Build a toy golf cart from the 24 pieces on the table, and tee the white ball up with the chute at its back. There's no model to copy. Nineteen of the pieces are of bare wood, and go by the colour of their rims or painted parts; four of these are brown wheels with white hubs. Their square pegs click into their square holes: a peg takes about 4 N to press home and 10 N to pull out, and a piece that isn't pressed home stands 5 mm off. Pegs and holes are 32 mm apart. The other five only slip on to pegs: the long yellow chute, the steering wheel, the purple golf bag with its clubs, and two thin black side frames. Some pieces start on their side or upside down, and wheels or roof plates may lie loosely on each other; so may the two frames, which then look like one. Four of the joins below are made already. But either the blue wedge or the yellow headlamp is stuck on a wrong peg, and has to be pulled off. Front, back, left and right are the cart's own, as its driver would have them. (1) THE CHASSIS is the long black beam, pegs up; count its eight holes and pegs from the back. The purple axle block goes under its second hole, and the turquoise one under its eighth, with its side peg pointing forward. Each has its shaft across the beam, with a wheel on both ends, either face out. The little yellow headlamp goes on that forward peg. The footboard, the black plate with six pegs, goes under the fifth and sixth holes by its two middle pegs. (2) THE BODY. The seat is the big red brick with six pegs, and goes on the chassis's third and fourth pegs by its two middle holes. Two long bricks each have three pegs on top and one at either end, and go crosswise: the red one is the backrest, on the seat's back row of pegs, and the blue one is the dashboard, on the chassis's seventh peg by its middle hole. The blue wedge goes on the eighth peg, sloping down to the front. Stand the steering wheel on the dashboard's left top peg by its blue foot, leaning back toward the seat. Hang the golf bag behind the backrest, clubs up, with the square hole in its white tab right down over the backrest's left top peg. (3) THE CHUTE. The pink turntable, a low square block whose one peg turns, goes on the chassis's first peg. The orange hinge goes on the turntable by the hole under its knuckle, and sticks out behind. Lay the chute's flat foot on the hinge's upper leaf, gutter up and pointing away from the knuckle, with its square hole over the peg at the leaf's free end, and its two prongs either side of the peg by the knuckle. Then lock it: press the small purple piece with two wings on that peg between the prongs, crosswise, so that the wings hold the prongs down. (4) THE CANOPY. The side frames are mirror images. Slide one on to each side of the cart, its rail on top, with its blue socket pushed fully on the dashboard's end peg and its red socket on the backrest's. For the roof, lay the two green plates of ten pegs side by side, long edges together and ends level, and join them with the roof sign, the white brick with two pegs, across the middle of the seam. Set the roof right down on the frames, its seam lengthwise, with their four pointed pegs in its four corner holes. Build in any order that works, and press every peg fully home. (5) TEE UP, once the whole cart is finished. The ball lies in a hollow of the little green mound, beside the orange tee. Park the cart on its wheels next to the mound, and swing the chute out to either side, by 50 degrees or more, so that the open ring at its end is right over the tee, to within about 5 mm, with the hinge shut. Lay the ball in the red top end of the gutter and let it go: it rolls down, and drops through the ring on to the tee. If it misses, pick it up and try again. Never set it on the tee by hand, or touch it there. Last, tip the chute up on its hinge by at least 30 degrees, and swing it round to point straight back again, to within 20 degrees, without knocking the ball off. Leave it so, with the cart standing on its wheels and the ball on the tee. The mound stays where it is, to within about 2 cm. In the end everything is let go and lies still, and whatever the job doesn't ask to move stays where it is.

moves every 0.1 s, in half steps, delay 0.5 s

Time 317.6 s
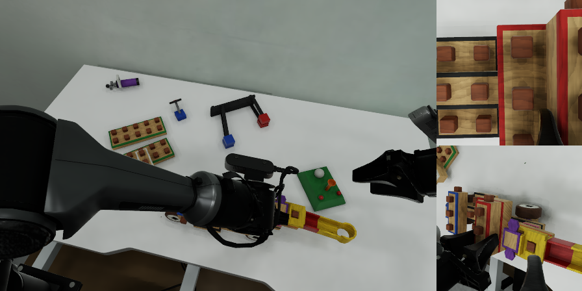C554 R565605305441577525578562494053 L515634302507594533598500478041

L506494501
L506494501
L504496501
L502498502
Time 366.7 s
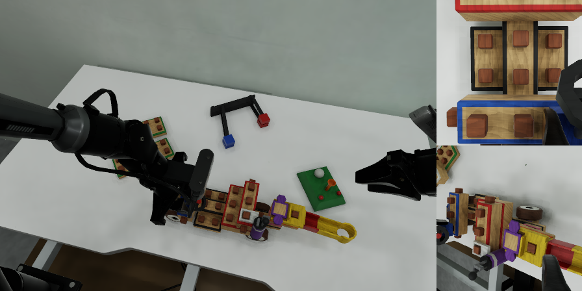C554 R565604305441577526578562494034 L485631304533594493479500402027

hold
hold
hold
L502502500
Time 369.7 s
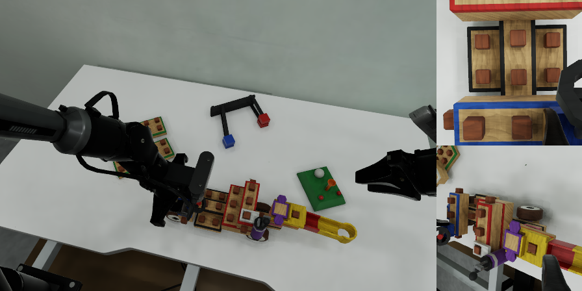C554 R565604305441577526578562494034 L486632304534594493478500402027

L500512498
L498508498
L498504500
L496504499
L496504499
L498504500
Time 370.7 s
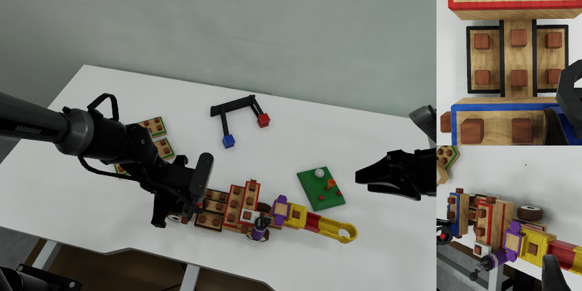C554 R565604305441577526578562494034 L486634304535593492479500402028

hold
L498502500500500500514
L498502502500500500512
L498502502500500500509
L502496502
L504494501
L502494502
L502494502
L502496502
L502496502
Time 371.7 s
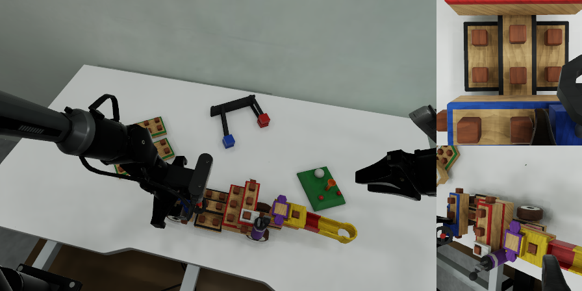C554 R565604305441577526578562494034 L485634304534594492479499402038

L502496502
L502496502
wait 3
R487506527505498493507 L490472502
R476514554510494488507 L480446504
R480512551510496488500 L482454502
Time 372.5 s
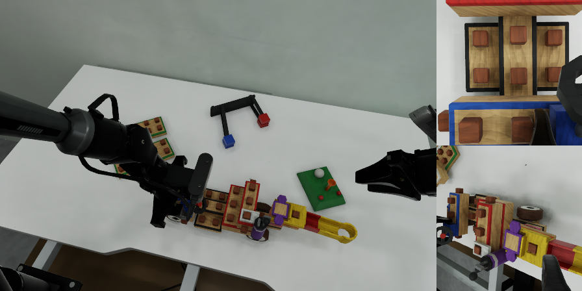C554 R565605306441577526578562495036 L486633304535593492479500402038

R479514557512496487500 L480454502496498503500
R475518566513496485500 L482448504492492502500
R469522580517494482500 L481438508490486500500
R478516562513496485500 L485454505492490502500
R478516564513496485500 L483466506490486502500
R474518571515496485500 L481474508486482501500
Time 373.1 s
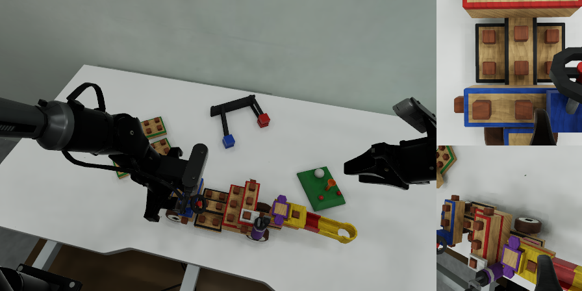C554 R561607314445579527582557501041 L483625305536593493481500402038

R469522580518494480500 L480474512485476499500
R478518560515496485500 L486480509488482500500
R480518561513496483500 L485482507487482498500
R477522568514494481500 L486482509485480499500
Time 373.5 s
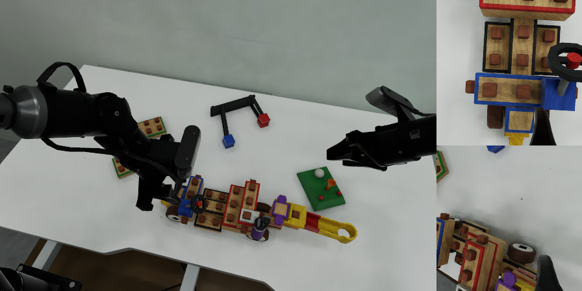C554 R557610324450581531586550508041 L481618306537592492489496401038

R473526577518492478500 L484482511485476497500
R479520559515494483500 L489484508487480498500
R479520559515494485500 L489486508487480497500
R477522566515492483500 L487486509485478497500
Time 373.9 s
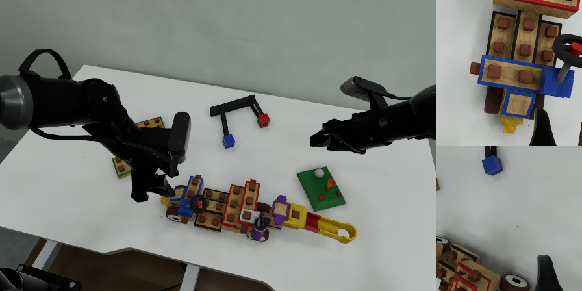C554 R553613333454582535589544514041 L479615308539592491498491400038

R471526577518492480500 L486484511485474497500
R478520560515494483500 L491486508487480497500
R479522559515494483500 L491486508487480497500
R479526566517494482500 L490486510487478497500
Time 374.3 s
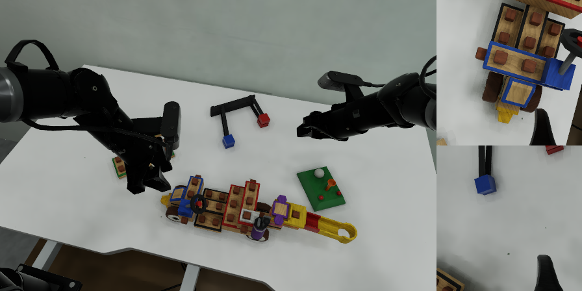C554 R548618345461583540592533521041 L476613310541591490511484402038

R473530577518492480500 L486486513485474497500
R479522557515494485500 L489488508487480497500
R479524555515494485500 L489488508487482497500
R478530562515494485500 L489488508485480497500
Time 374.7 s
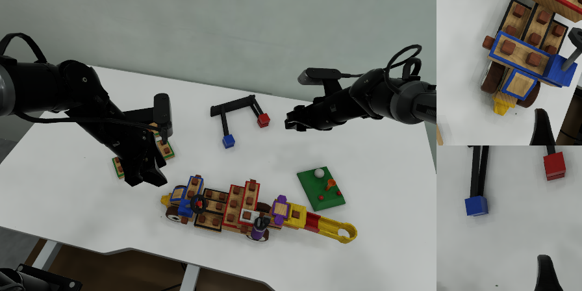C554 R545623354465583543593525527041 L474611312543590489521478405038

R472536573519494482500 L486488513485476495500
R478528553515494485500 L489490508487480497500
R481536545514496489500 L489492508487480497500
R483548544512496489500 L490492510485478497500
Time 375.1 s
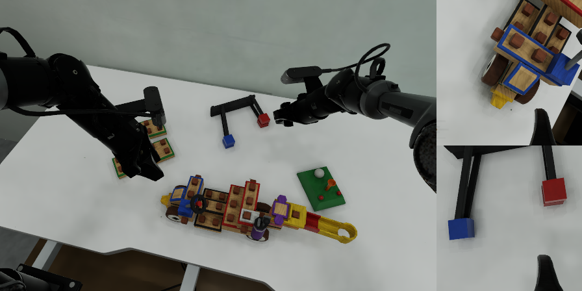C554 R541630365470583547593514533041 L471610314546588489534471410038

R481558549514496489500 L486490513483474495500
R484542534513496491500 L491492508487482497500
R490516520509498494500 L488492511483476495500
R493492514507500496500 L482492514479468496500
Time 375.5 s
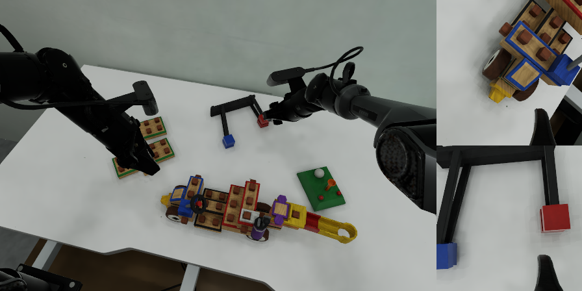C554 R538638373475582551593506536041 L469608316548587490544466417038

R495482513508500498500 L477492519474462495500
R494484511508500498500 L476494521474460493500
R494484511508498498500 L476496521472460493500
R494486509506500499500 L476496521472458493500
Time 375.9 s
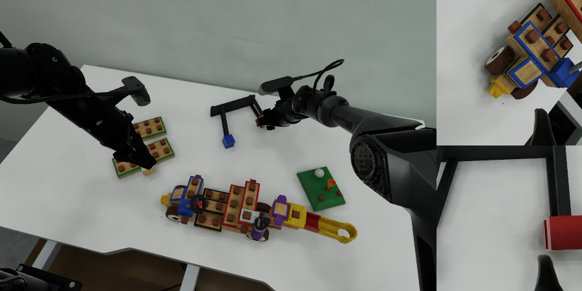C554 R536647376477582552592502538041 L467607318551585491554460426038

R495488507 L477496519472458493500
R499490504 L477496519472458493500
R500492502 L476496521472460493500
R500494502 L476496521474460493500
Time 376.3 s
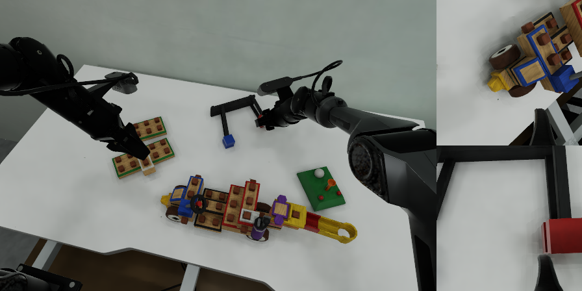C554 R536646377477581554593501538041 L462605322556583493567450445038

R500496502 L476498521474458493500
L476498521474458491500
L476500521472458491500
L476500521472460491500
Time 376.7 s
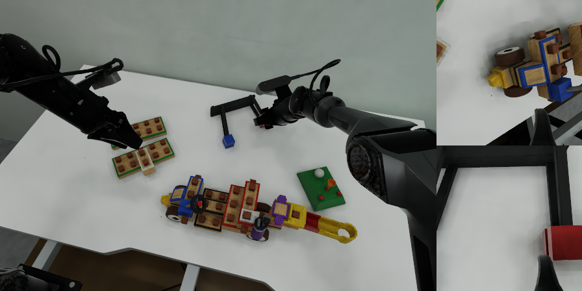C554 R536645378478581554592500538041 L458605325559581496576444467038

L478500521474462493500
L481500518478466494500
L484502513480472494500
L491502508487484495500
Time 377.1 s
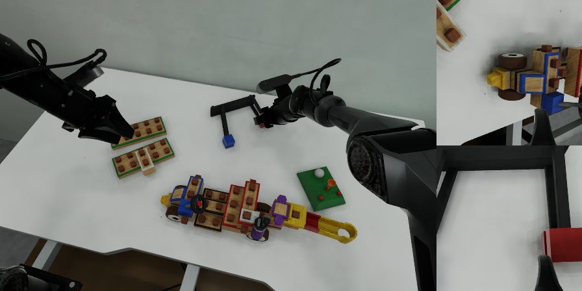C554 R536645378478581555593500538041 L454604329562579501579439493038

L492502510487484497500
L492504510487484497500
L490504512485480495500
L488504513485480495500
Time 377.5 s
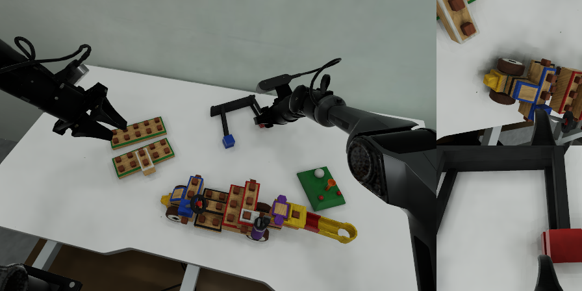C554 R536645378478581555593500538041 L450604332563577505576437517038

L492504510489486496500
L497504505493492497500
L498502502
hold
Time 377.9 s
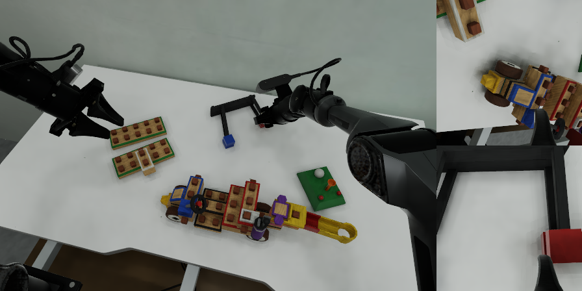C554 R536645378478581555593500538041 L448604333563577507573438528038

hold
hold
hold
hold
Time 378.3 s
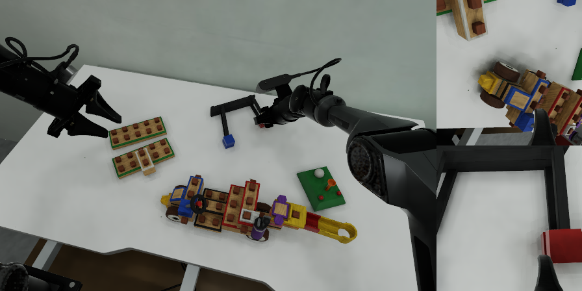C554 R536645378478581555593500538041 L448604334564577508571438532038

hold
hold
hold
R497512507
R492522512
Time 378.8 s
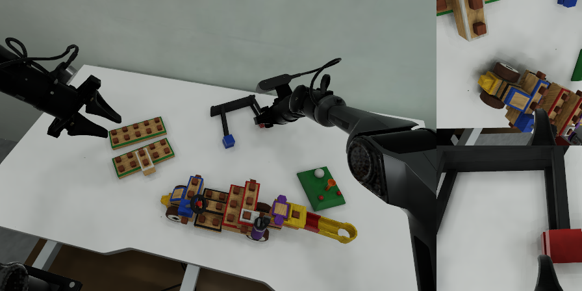C554 R536645378478581555593500538041 L447605334564577508571438534038

R493530514
R491536508
R493534506
R493530506
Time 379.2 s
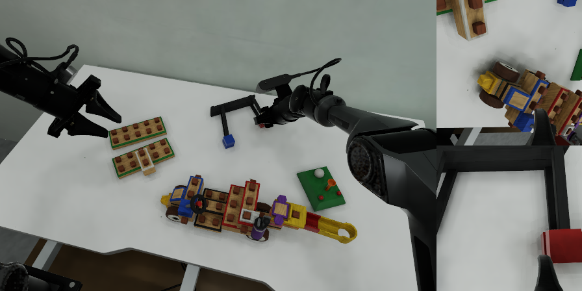C554 R536644379478580555593499538041 L448605334564577507571438534038

R495528505
R495526503
R495526503
R494522501
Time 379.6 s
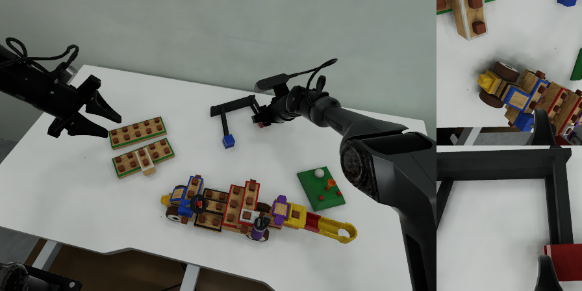C554 R534648382478580556593499538041 L448604334564576507571438534038

R496518499
R497516496
R499514496
R499514494
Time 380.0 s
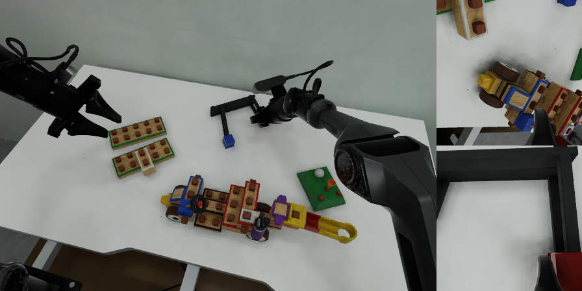C554 R534650383478580556593499538041 L448604334564576507571438534038

R501514494
R499512496
R499508496
R500504498
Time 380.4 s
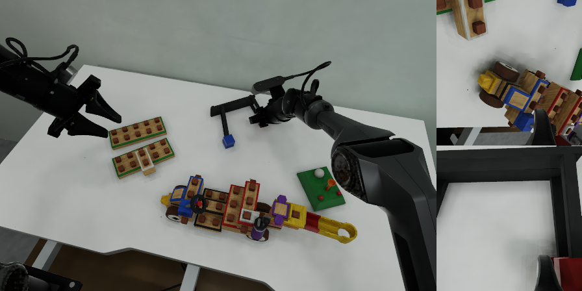C554 R533651384478580556593499538041 L448604334564576507571438534038

hold
hold
R500500500500498500460
R500500500500498500460
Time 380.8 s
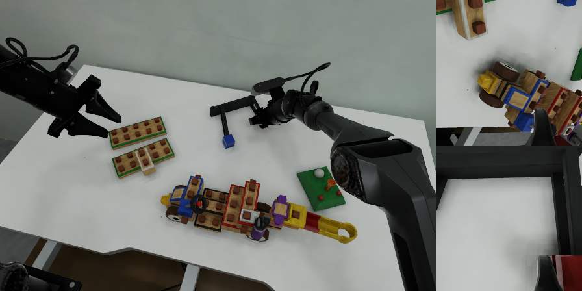C554 R533652383478581555593500538041 L448604334564576507571438534038

R500498500500498500475
R500500500500498500476
R502500502500500500476
R500500502
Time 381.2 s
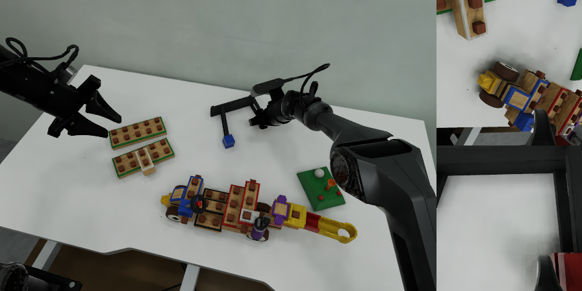C554 R533652383478581555592500538026 L448604334564576507571438534038

R500500500
hold
hold
R502470500
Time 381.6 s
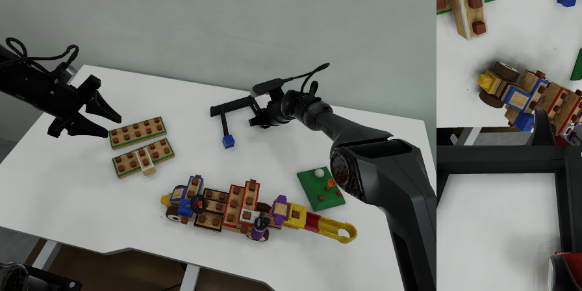C554 R533652383478581554592499539026 L448604334564576507571438534038

R502442498
R500418488501496504490
R496402482503492504490
R493404477503490505490
R491406457504486509490 L508476498502502498500
R489406437502480512490 L516452497503504495500
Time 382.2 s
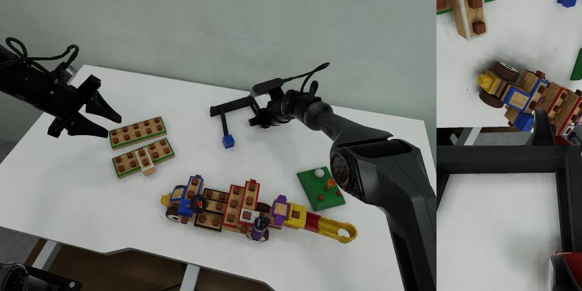C554 R533651382477581554592500539026 L448604334564576507571438534038

R489412425503474516490 L545432489508508488500
R488416421506472517490 L569420480512514481500
R486428421506472517490 L585434475516516476500
R486438423503472516490 L585448475517516474500
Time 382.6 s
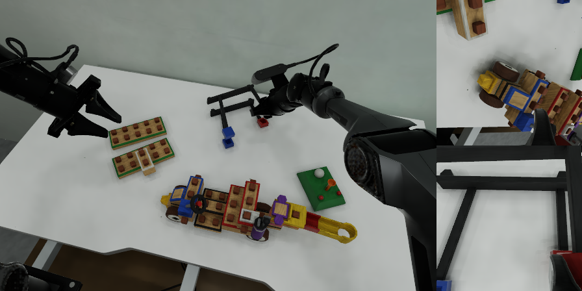C554 R531634377471580552589503546026 L448603334565576507570437534038

R486448431503476514490 L575464477516516478500
R487452427503476514490 L573476477514516481500
R486454423503474516490 L573480477516514480500
R486456421503474516490 L571484479516514480500
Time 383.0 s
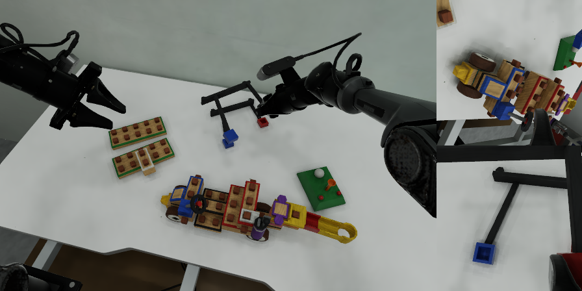C554 R528621364456576548580509559026 L458592332572569507565429527038

R484456420504472518490 L571486479518514480500
R484458420504472518490 L571490479518512480500
R484462424501474516490 L565494480516512480500
R489472445500482512490 L547498488512508487500
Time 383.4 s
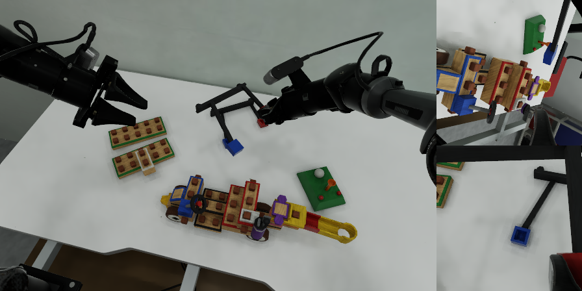C554 R526615354446572543572513569026 L469589329580560505558421518038

R490476453500484512490 L537506492509504492500
R491480457502486510490 L534514495505502497500
R492480459502486510490 L534518495504502497500
R492480463500488510490 L530516496
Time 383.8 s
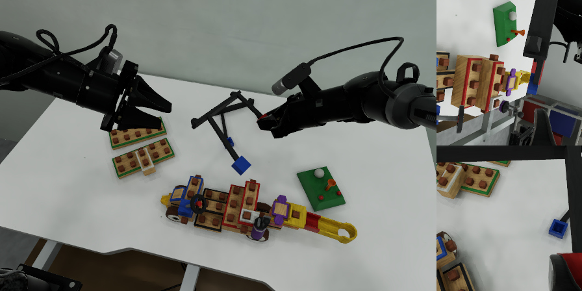C554 R524609342434566535559517579026 L480586326587549503549413507038

R494482469500492508490 L524516495504502499500
R496484472500492508490 L520514496
R497486474500494508490 L518514496
R495486475500494508490 L518512496502502500500
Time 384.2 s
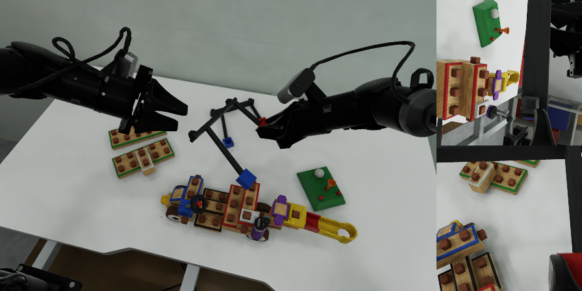C554 R522607334428563529551519584026 L487587325589545502545411503038

R495486475499494506490 L515512495
R496486478499494506490 L513512495
R497488484499496506490 L509510496
R498492488 L505510497
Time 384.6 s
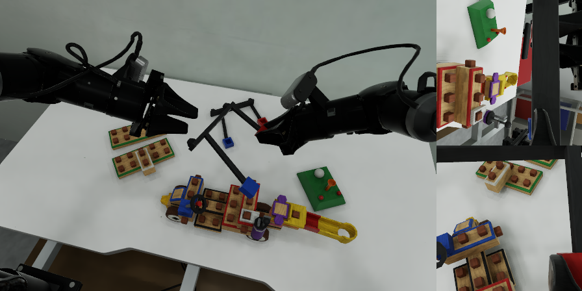C554 R522605331426561527547520586026 L490588325590544502544410502038

R498492492 L501508496
R500492492 L501508496
R500492492 L501508496
R499494494 L501508496
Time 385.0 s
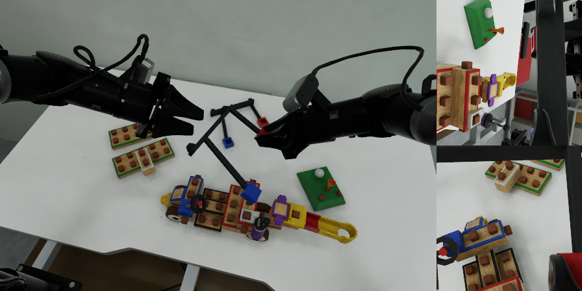C554 R521604329424560525545520587026 L492589325590543502543410501038

R499496496 L502506498
hold
hold
hold
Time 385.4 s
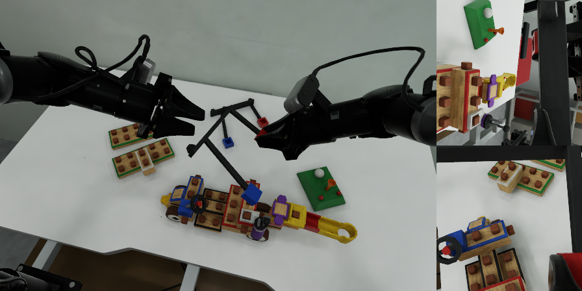C554 R521604328423559524544521587026 L492589324590544502544410501038

hold
L514506499
L524510499500502498500
L531512500
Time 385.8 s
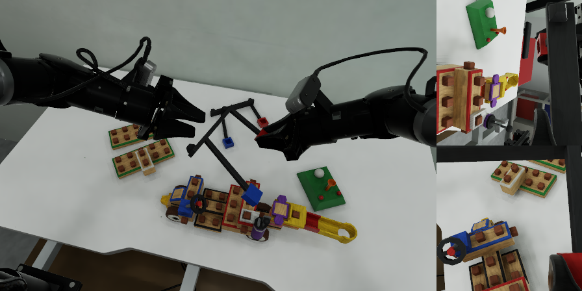C554 R521603328423559524544522587026 L492590324590544502544410500038

L527510501
L523506503
L519502504
L517502505
L518500507
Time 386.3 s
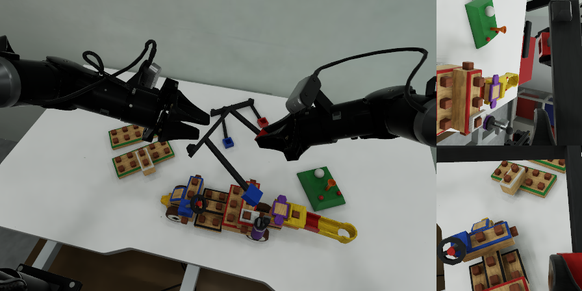C554 R521603328423559524544522587026 L496592324590544501544410501038

L518500507
L514498507
L509496506
L506494507
